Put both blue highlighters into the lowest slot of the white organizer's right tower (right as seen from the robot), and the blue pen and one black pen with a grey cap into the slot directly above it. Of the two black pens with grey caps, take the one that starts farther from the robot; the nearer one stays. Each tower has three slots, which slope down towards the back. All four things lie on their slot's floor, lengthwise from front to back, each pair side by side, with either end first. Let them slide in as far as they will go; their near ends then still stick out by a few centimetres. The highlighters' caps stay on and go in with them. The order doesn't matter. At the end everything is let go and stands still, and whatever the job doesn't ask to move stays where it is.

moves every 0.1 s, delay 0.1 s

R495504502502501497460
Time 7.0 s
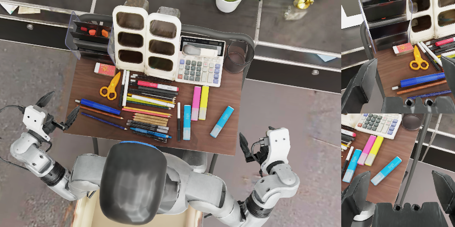C580 R567707276479557580597505522084e555706215 L426711298547526584588497452084e432721234

R489508503505502495460
R486512504504504494468
R488512504502507494488
R492510504500506496500e488506495
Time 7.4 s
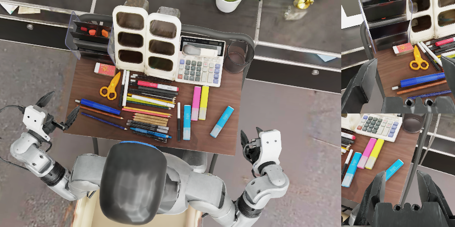C580 R563710277483553583598502518040e550710214 L426711298547526584588497452084e432721234

R494509502500505498500e493497489
R493508502499503499500
R491506503500503499500
R490506504501503500500
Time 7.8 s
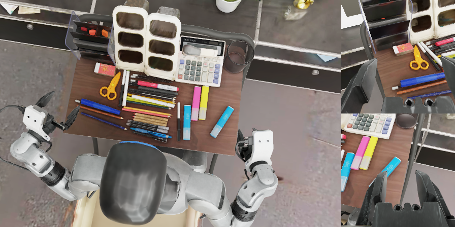C580 R562714277493555583600499509039e547710210 L426711298547526584588497452084e432721234

R488507504501504500500
R489508505501505500500e498482482
R487509505500505501500
R487510506501507502500
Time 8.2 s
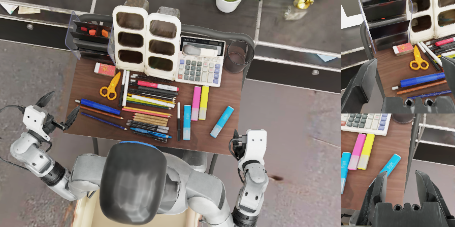C580 R560717277499556583600499503039e547704204 L426711298547526584588497452084e432721234

R487512505500508501500
R486513505500509502500
R486513506501509503500
R486515505501511503500
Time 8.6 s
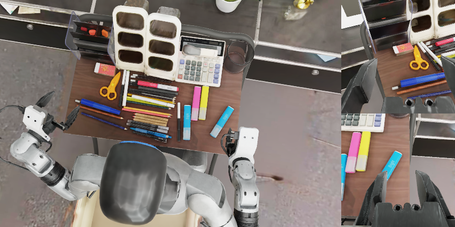C580 R558722278507558581600498492039e549697200 L426711298547526584588497452084e432721234

R486517503499512503500e510498507
R484521503498515503500e504514512
R482525503497518504500
R481529502496519505500
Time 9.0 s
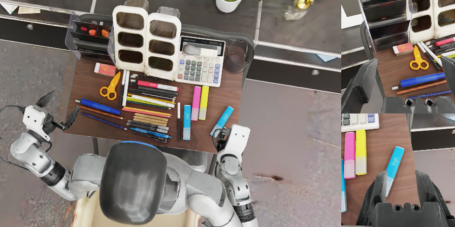C580 R553729279520560578597502474039e550698203 L426711298547526584588497452084e432721234

R482532500494519504500
R484528499494517503500
R486524500495514502500
R491514499497507500500
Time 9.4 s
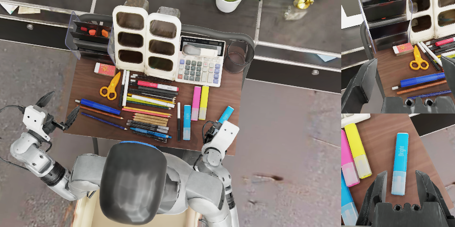C580 R548739280533564569588505453039e543711208 L426711298547526584588497452084e432721234

R495505500
R498499501
R498497501
R498497502
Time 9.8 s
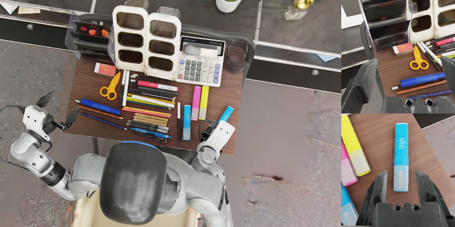C580 R546743279537567564585503448039e539713209 L426711298547526584588497452084e432721234

R497497502
R498497502
R498497501
R499498501
hold
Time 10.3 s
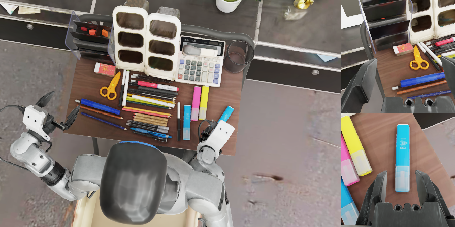C580 R546742279537566565585504448039e539714209 L426711298547526584588497452084e432721234

hold
hold
R500508499499502501500
R500516497499503501500
R501522497499503501500
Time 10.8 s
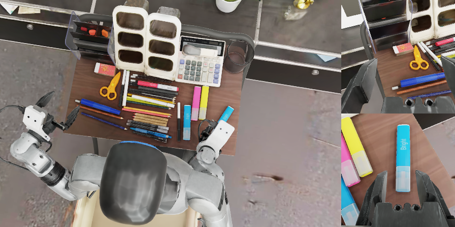C580 R546743280537566565585504447039e539714209 L426711298547526584588497452084e432721234

R501521498
R501518498
R500515498
R500510498
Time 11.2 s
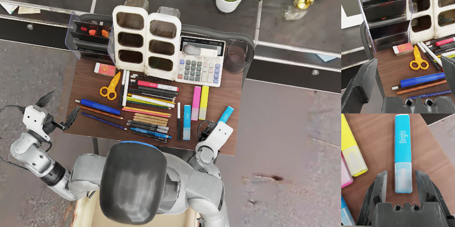C580 R546749279538566565584505446039e537714209 L426711298547526584588497452084e432721234

R500506498
R500503498
R500502498
R500502498
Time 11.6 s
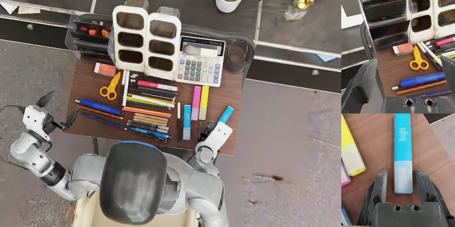C580 R546750279538566565584505445039e537714209 L426711298547526584588497452084e432721234

R500502498
R500502498
R500502499
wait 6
R500501499499500500495
R500501499499500500495
R499501499499500501490
R499500500500499501490
R498500501500499501490
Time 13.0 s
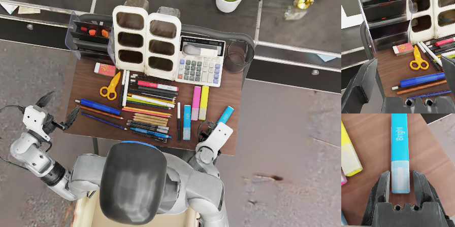C580 R547750279540566564583504445029e537714209 L426711298547526584588497452084e432721234

R497500501500499501490
R498500501500500501490
R499500501500500501495
R499500500500500501495
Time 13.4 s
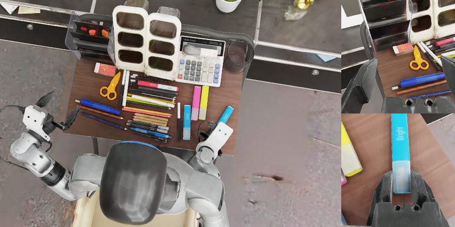C580 R547750279539566564583504445023e537714209 L426711298547526584588497452084e432721234

R499492500500500500495
R499485501500499500505
R496473504502496502500
R497463510505494504500
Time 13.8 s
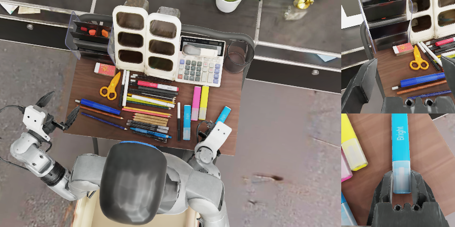C580 R545750279536569563585505447023e537714209 L426711298547526584588497452084e432721234

R486464517507487510500
R476467523508482515500
R465473527507479518500
R458476529506478519500
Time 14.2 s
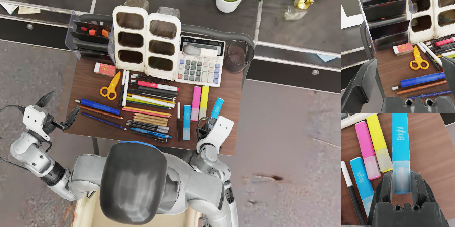C580 R539739284514569571591519464023e543714214 L426711298547526584588497452084e432721234

R450480530503479518500
R446484529500480517500
R441486528497483514500
R441488526494486510500
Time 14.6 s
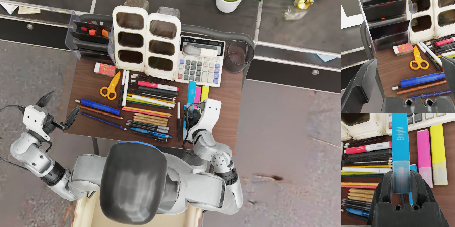C580 R523733295482564574591539488023e547717227 L426711298547526584588497452084e432721234

R445489525491492505500
R450492524490496502500
R467497523491500499500
R481501522493502498500
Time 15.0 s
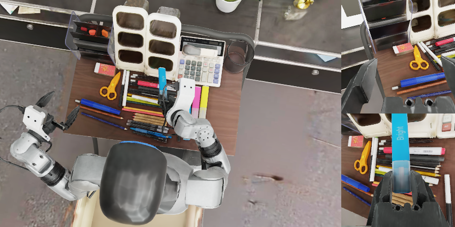C580 R499728306464567565588548500023e539720251 L426711298547526584588497452084e432721234

R496502515496503498500
R500499509499503499500
R503497505
R503495506
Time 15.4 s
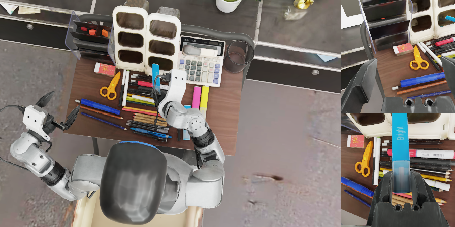C580 R496729309465572561589546497023e535718257 L426711298547526584588497452084e432721234

R503495506
R503495506
R503496505
R502497503
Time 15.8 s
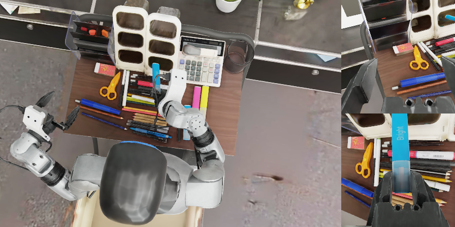C580 R496728310466571561589546496023e535718257 L426711298547526584588497452084e432721234

R501498502
hold
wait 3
R500504508496502499500
R500508517492505497500
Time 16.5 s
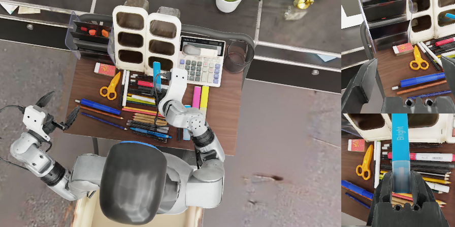C580 R496728311467571562589545495023e535718259 L426711298547526584588497452084e432721234

R500514525488507493500
R501519529486508489500
R502521528486507486500
R502522526487506484500
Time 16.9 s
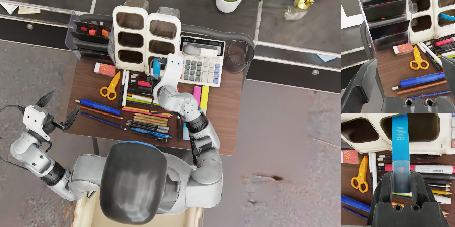C580 R495730320478580556592537484023e530713267 L426711298547526584588497452084e432721234

R503520521489505485500e477480520
R503518518491504487500e477481516
R504515514493503490500
R506511513495503491500
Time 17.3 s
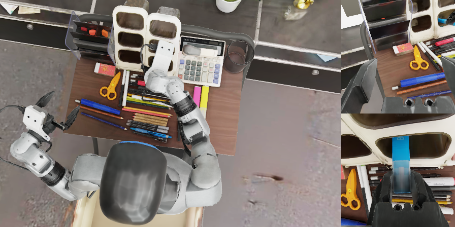C580 R494735328494588547595519477023e522705275 L426711298547526584588497452084e432721234

R503507507497501495500
R503504503498501497500
hold
hold
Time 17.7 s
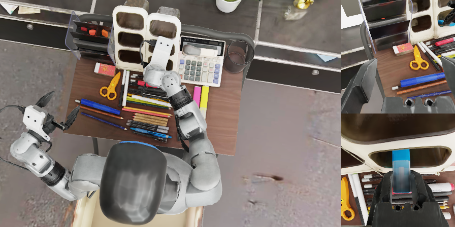C580 R495738330500590543596513474023e520701278 L426711298547526584588497452084e432721234

R500498501
R500498501
R500498501
R499498501
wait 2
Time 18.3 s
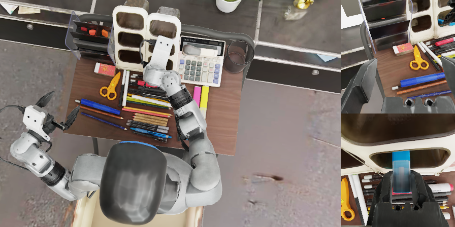C580 R495737330500590543596512474023e520701278 L426711298547526584588497452084e432721234

hold
hold
R500501500500500500514
R500500500500500500510
R500500500500500500505
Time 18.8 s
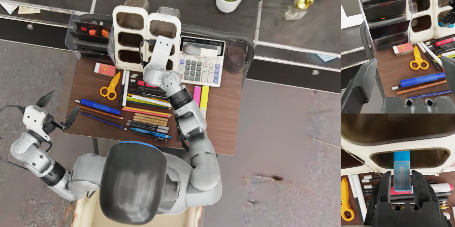C580 R495737330500590543596512474031e520701278 L426711298547526584588497452084e432721234

hold
hold
hold
R500490499501499501500
R499479499502497502500
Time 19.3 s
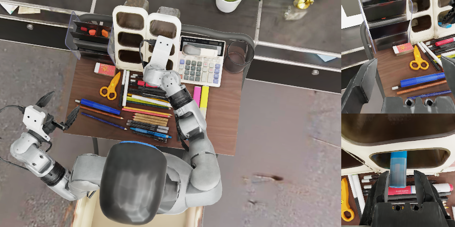C580 R495737330501590543596512474034e520701278 L426711298547526584588497452084e432721234

R502475494503495502500
R507478489504495501500
R514493483505496498500
R518506479504498496500e527518486
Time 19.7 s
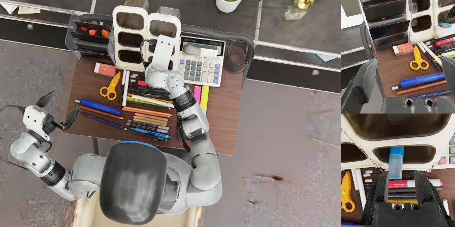C580 R497730328499589546597512478034e523703277 L426711298547526584588497452084e432721234

R524517471504498494500
R524522463504496494500
R519525453503493496500
R521522451503493497500
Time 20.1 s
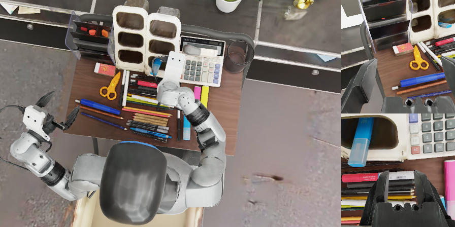C580 R507736320506586550598505479034e534709271 L426711298547526584588497452084e432721234

R520515448503492499500
R520509446502491501500
R518502448501490503500
R514497450500490504500
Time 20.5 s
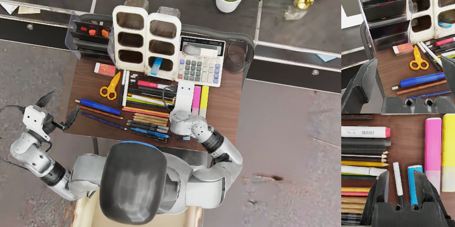C580 R517744298504586551599502489034e548714253 L426711298547526584588497452084e432721234

R508492460500491505500
R505491467500492505500
R501493481500495504500
R500497490499498503500
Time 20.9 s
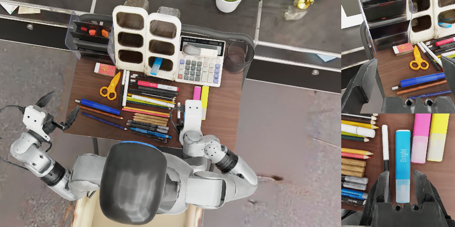C580 R521742286495586551600506499034e556712240 L426711298547526584588497452084e432721234

R499499496
R501502496
R502502496
R502502496
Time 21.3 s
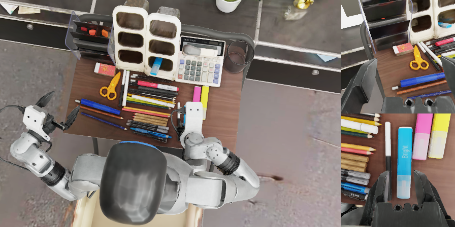C580 R520741285492586551600509501034e557711239 L426711298547526584588497452084e432721234

R501501497
hold
hold
hold
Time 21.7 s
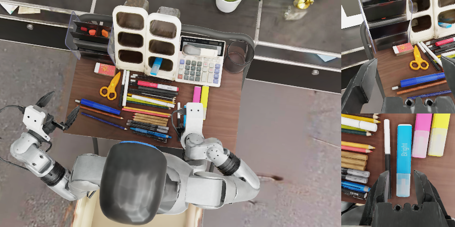C580 R521742284492586550600509500034e557711238 L426711298547526584588497452084e432721234

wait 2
R501506495496501499495
R501513490492501499495
R501521489491501499500
R500525490492501499500
